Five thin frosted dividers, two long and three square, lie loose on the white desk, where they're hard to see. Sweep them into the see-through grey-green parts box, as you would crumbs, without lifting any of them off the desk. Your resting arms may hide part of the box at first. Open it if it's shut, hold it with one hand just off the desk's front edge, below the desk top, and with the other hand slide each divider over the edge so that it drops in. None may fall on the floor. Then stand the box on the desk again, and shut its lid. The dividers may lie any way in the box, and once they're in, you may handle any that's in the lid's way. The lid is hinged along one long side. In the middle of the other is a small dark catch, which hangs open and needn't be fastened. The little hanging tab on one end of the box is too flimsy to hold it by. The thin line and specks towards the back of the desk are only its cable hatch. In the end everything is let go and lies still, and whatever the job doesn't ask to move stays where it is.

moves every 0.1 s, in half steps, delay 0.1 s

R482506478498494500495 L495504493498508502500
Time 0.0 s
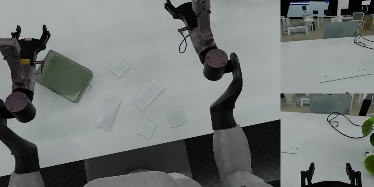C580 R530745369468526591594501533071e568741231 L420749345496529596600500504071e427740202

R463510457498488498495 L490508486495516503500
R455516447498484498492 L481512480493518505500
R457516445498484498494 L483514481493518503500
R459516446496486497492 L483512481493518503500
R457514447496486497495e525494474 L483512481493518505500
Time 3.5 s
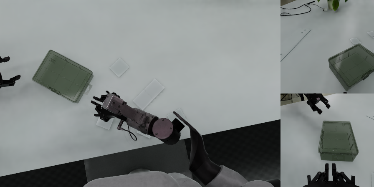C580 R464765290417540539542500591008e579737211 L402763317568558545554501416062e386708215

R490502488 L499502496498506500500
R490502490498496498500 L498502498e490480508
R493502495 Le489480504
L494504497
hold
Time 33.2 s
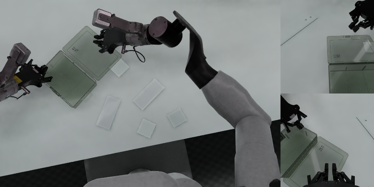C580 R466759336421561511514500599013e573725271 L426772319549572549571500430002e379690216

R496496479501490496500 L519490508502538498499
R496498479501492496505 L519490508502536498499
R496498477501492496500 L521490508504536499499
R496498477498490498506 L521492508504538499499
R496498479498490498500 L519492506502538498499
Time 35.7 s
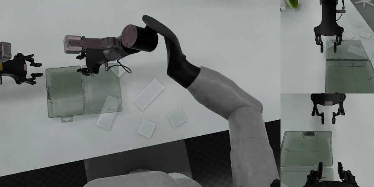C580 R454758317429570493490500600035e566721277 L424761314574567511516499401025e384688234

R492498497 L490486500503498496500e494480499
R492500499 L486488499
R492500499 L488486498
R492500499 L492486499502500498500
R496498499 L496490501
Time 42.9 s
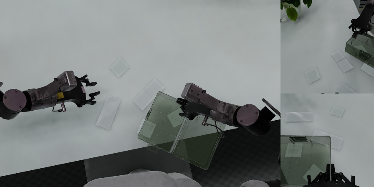C580 R534766289436570531543499590002e622697208 L470763300575561527534500406025e380688222

R573508471496514497499 L538510481498496500500
R572506473496516499499 L539510479498496498500
R572506473498518500499 L538510481
R572508473498520498499 L538510481498498500500
R573508471498522498499 L540510481498496500500
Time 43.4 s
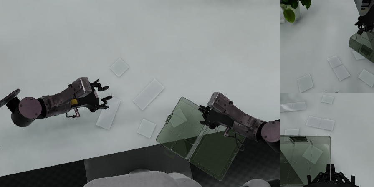C580 R551766284441570539555500584002e616689189 L479764297574560531538501407025e381690224

R571506468498524500499e440488416 L540510479
R571508466496528499499e429494414 L539510479496498499500
R571504470498532500499 L538508481498496498500
R569504466498530498499 L538510481e510526502
R568506462498530498499e416494436 L539510479498498500500
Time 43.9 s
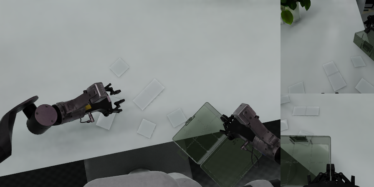C580 R568767276451571551572500569002e601685171 L488765293574559533541500409025e383694226

R565506459498532500499e400506437 L537506485498496500500
R560502460500534500499 L540506483498498498500
R557502454500532500499 L540506483498498498500
R555506447498532500499e411486463 L538508481498496500500
R553506443498532500499e408488469 L538508481
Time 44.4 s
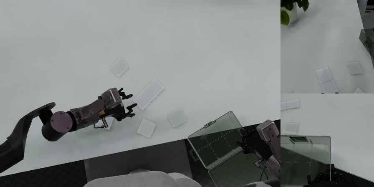C580 R581767267465570562587500550002e583682160 L497766291573559535544500410025e385699228

R551502444500532500499 L539508479498498498500
R547506442498532500499 L538508481
R543508441498530500499 L539510479498498500500
R517518452498522500499 L540510481498496500500
R492530464498516500499 L540510479
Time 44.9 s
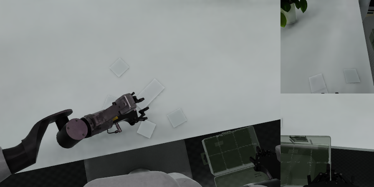C580 R592768253483570569597500524002e565677154 L507767289572558538547500412025e390705231

R466538477498508500499 L539510479498498498500
R453546481e502488498 L536510480
R444546484 L538514481
R442548483 L538516483498498502500e526534503
R445546488e516502501 L535516484e527534499
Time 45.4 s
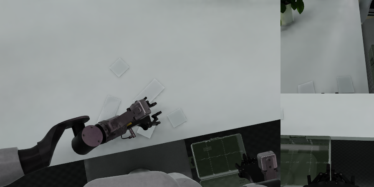C580 R583778249486571569598499521002e562676154 L515769285572557539548499412025e395710233

R443546487e526502503 L535514484
R461530489 L520510491
R465520490 L518512491
R463518491e526494503 L520514491
R459518490e538492503 L523514488
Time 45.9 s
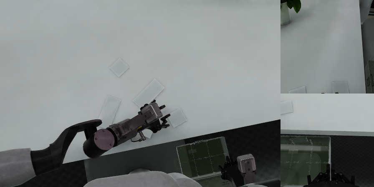C580 R572786248486571569598499521002e564677154 L522771284572557540549499413025e400716234

R474512489 L512510490
R479508490 L508510491
R479506492e535492507 L510510492
R477506492e547490509 L510510492
R477506490 L508508491
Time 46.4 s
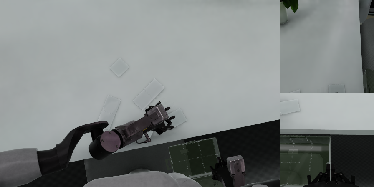C580 R565788247486571569598499520002e572676155 L526773283572557539549499413025e403718235

R483504491 L507508493
R485504493e535496509 L507508493
R485504493e545496512 L505508493
R481504490 L506510491
R489504492 L503508492
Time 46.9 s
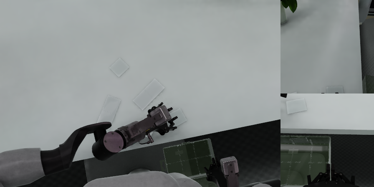C580 R561788246486571569598500521002e579675157 L528773282572557540549499413025e404719236

R497502495e509500504 L501506494
Re509500504 L499506496
R499502496 L499504496
R499502496 L501504496
hold
